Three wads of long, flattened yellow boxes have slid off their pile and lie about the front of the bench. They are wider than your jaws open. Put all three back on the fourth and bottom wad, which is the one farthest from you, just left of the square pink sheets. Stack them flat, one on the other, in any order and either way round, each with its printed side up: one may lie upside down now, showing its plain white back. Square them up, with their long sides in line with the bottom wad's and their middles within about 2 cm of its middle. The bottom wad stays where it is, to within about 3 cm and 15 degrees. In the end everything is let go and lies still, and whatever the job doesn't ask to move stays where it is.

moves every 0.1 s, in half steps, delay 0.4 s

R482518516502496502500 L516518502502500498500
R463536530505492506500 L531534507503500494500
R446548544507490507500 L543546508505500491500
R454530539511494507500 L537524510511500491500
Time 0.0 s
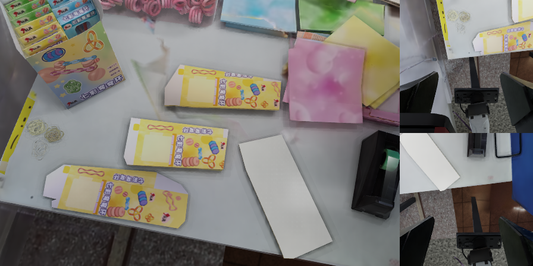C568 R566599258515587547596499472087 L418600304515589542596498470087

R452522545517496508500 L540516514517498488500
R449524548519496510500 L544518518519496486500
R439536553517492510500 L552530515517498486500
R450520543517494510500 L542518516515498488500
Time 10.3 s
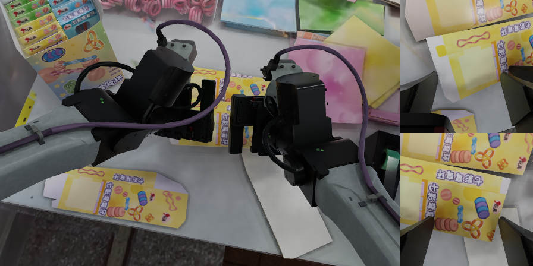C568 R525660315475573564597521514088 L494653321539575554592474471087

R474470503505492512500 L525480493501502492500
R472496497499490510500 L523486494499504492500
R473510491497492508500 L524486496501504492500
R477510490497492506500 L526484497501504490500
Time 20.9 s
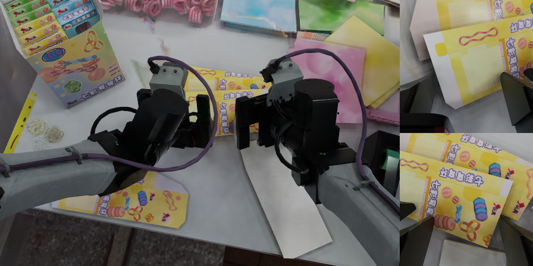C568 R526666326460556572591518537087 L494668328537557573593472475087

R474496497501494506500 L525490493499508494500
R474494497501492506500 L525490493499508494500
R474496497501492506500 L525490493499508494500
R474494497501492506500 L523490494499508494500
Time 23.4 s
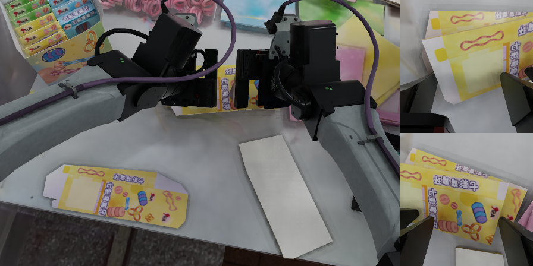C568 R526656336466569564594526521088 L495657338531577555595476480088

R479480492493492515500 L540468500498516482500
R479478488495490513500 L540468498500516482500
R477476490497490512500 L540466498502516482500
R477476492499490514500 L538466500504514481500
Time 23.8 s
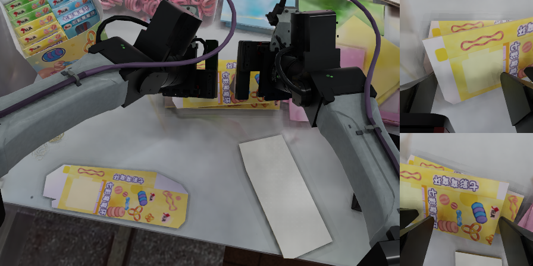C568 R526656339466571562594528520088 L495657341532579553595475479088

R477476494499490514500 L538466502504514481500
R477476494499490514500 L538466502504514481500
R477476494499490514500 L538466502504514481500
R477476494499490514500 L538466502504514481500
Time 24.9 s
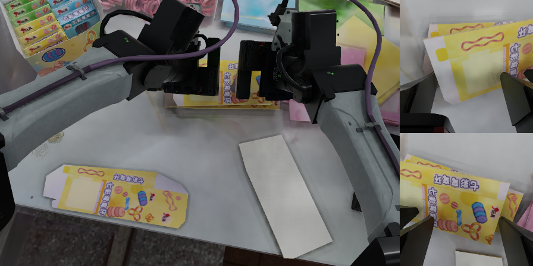C568 R527658339467573560594530516088 L496659344532580551595477477088

R497504508508494515500 L517510494503516486500
R503494510507494513500 L518504498505514485500
R509496509507494511500 L516500498505514487500
R517492504505494510500 L506496495503514490500
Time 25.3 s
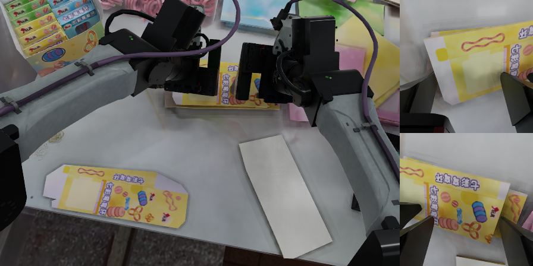C568 R526661339464572560593535514088 L495662344531581549594479475088

R520492502503494508500 L497494494501512490500
R520492500503496506500 L497494492499512490500
R524492500 L491494493499510490500
R528492499 L485494493499510492500
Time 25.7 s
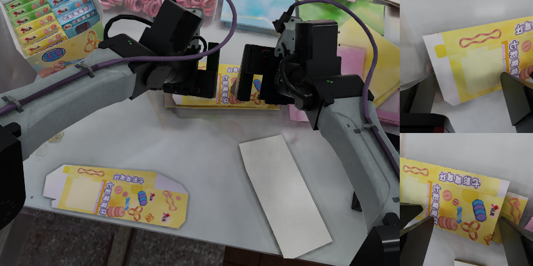C568 R527662340462569561592537515088 L495664345533580549594478473088

R532492499 L481494494499508492500
R536492498 L475494495499508494500
R540492498 L469494493500506496500
R540492498 L469496493498506498500
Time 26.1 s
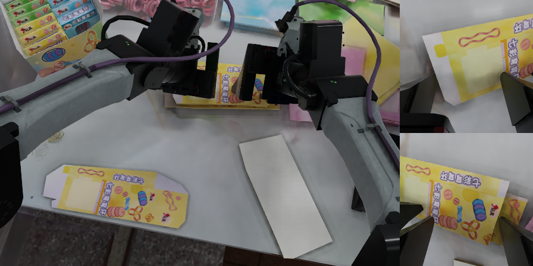C568 R527662340459568561590540517088 L495664345536579549593476471088

R540492498 L473496493498506498500
R538492498 L475496493
R538492498 L475496491
R538492498 L475496491
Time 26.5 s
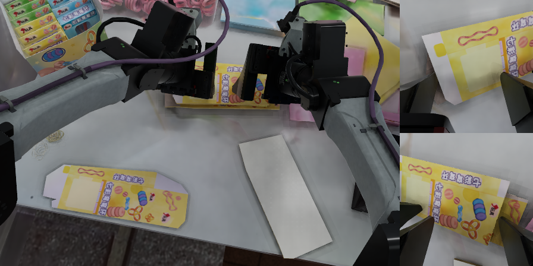C568 R527662340457567561589542518088 L495663345539578549591474469088

R534494498 L475496493
R530494497 L477498492
R528494497499504494500 L477498496
R526494499499506494500 L480498498
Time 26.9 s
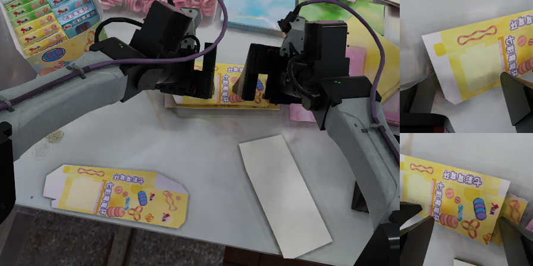C568 R527662340456566560589542518088 L495663345540578549591473468088

R520494500499506494500 L484498500499496506500
R514494499499504494500 L488498499
R506494499 L490498499
R502494500 L492498501
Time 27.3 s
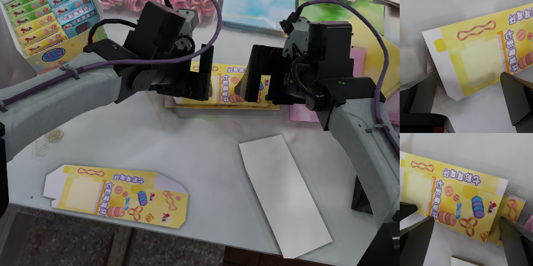C568 R529662340455566560588542520087 L494663344543577547589471466088

R500492502 L494498503
R498492502 L496498504
R496492502 L498496504
R496492502 L500496504
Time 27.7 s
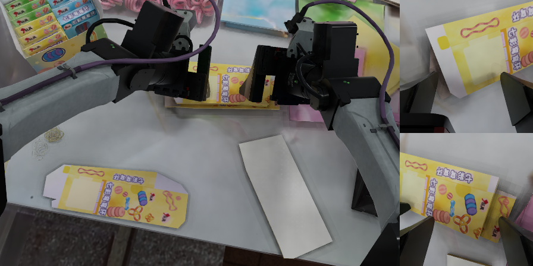C568 R531662339457567560589541519087 L493663343542578546590472466088

R496492504 L502496504
R494492505 L502496504
R496492504 L502496504
R496492504 L504496504
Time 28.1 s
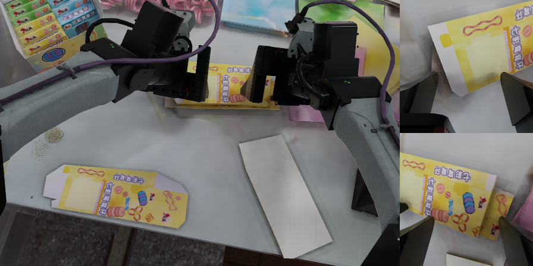C568 R531662339458568560590540518087 L492663343541579546590473467088

R496492504 L504496504
R496492504 L506496503
R498492504 L506494503
R498492504 L507494505
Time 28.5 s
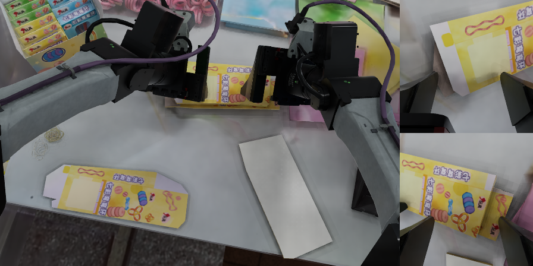C568 R531662339458568560590540518087 L492663343540579546591474467088

R498492504 L507496505
R498492504 L506496503
R500494504 L504500502
R500496502 L504500502
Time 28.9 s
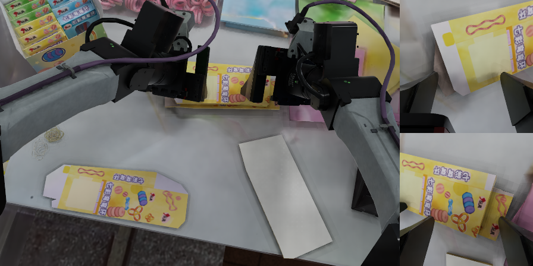C568 R531662339458568560590540518087 L492663343539579546591474468088

L504500502
L504500502
R507478489 L495480492
R516460476 L486458483
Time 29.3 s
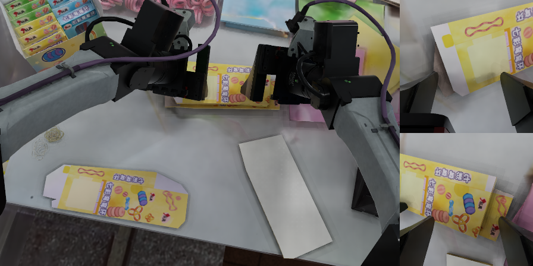C568 R531661339458568561590540518087 L492663343540579547591474467088

R527440453 L472430467
R541436433 L459408450
R514474424492500501500 L437436436500502500500
R478514424490500499500 L422482428
R448550427488498499500 L416526428492502505500
R431558435490500497500 L423538436496504502500
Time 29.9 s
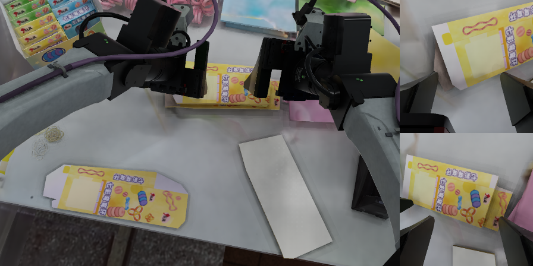C568 R534649336459565564590538519087 L491653342541577549590473467088

R428548443496502496500 L434524443502506498500
R437532450500506498500 L443506452507508493500
R443520456504510498500 L445496455511508493500
R445520455504510498500 L443500456511508493500
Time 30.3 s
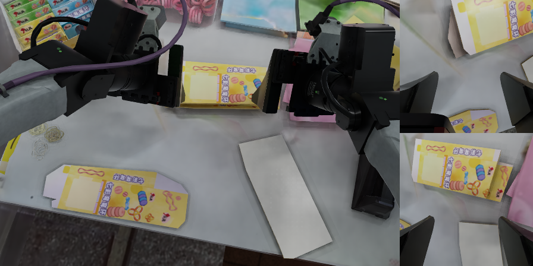C568 R531649324459568561591538518087 L477652331538579548592474470088

R445526455502510496500 L445508451509508493500
R443530452500510496500 L442512450507508493500
R442534450500512496500 L440512450508508495500
R448534449500512496500 L442510450508510495500
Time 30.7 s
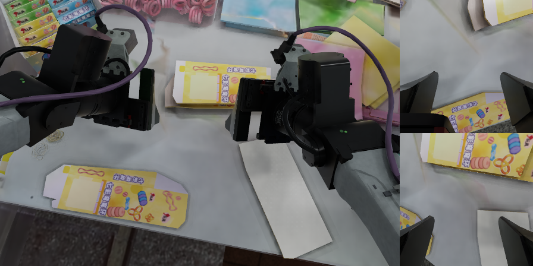C568 R521651315460569560591537519087 L467653323539578548592474469088

R448532449500512496500 L444510447508510495500
R449530451502512496500 L442514446508510495500
R451530451502512496500 L444516445506510495500
R448534447500512496500 L444518444506512495500
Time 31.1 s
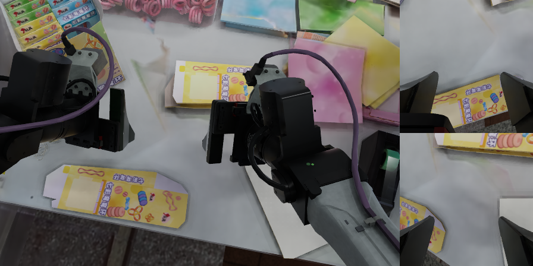C568 R509653305462570561592534518087 L455654314539577550591473469088

R450534449500514496500 L446520441504512496500
R455534452500514496500 L449522439502512498500
R472530467500512496500 L467522449500514498500
R481528474500512498500 L475526448496514498500
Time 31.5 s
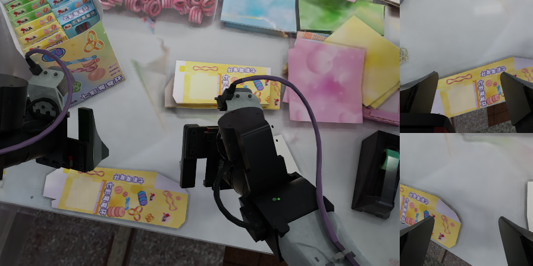C568 R500654297464570562593532517087 L445654308540575553591473469088

R488526477500512498500 L477530448492514499500
R485528473500510496500 L476532446492512499500
R483528474500508496500 L480530448492512499500
R488528479500508496500 L487530451492512499500
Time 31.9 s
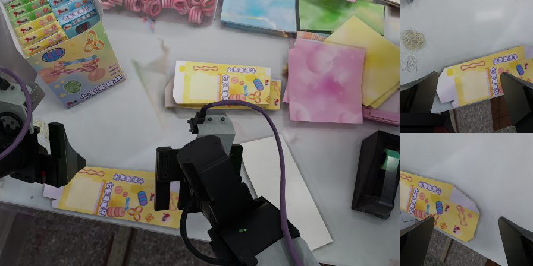C568 R492656290466570563594531516087 L436653303542571557590473467088

R494528483498510496500 L491530455490510497500
R496526484498510496500 L493530456490510497500
R496528482498508496500 L494530458490510497500
R496530480498506496500 L494528458490510497500
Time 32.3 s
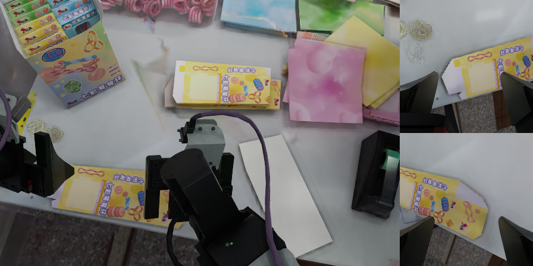C568 R488657287468570563594530515087 L432654300542570558590474466088

R498530482498506496500 L496528460490510497500
R503530486498506496500 L502528462490508497500
R507528489498506496500 L506528465490508497500
R507528491498506496500 L509526467490508497500
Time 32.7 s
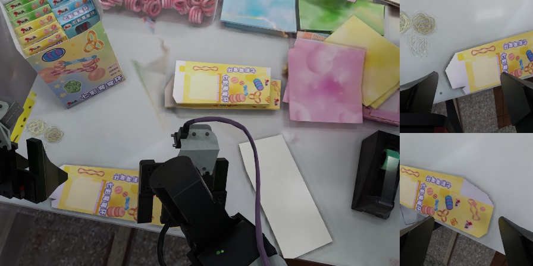C568 R486657285469570564594530514087 L429654298542570557590474465088

R507528491498506496500 L507526469490508497500
R505522493 L507526471490508497500
R502514498 L507524471492508497500
R502510500 L505520475492506497500
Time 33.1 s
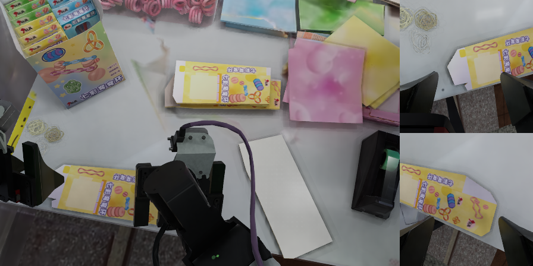C568 R485657284469570564595530513087 L428655297542570557590474465088

R502510500 L505512485496504498500
R500510498 L503504494
R500508498
R500508498
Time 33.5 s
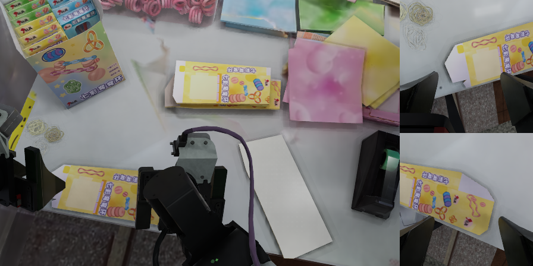C568 R486659283471571565595529511087 L429657294544572554589472464088

R500508500
R500508500
R500508500
R500508500
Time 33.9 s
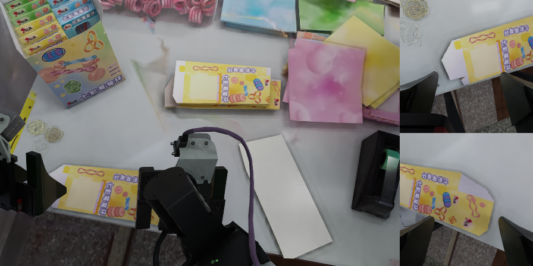C568 R486659283472571565595529510087 L429658293545572553588471463088

R500508500
R500506500
hold
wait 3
R498516500 L500518502
